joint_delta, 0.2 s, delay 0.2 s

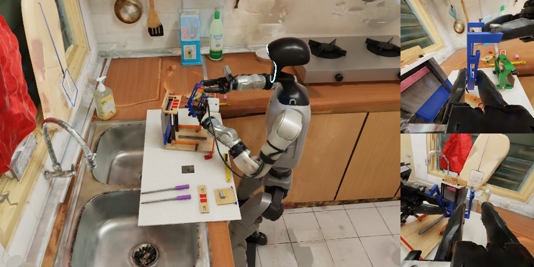R joints 5 -61 -4 -39 50 13 -1, 314 -142 175, 89 45 7, 43 -88 18, 28. L joints -26 11 -20 -17 -3 27 -34, 330 -56 133, 52 -85 -8, -82 -47 -32, 15. Camera 143 1033 919, 12 -76 -64, -99 -16 0

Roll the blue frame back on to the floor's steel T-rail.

R511498491497504496509501 L500500500500500500500485
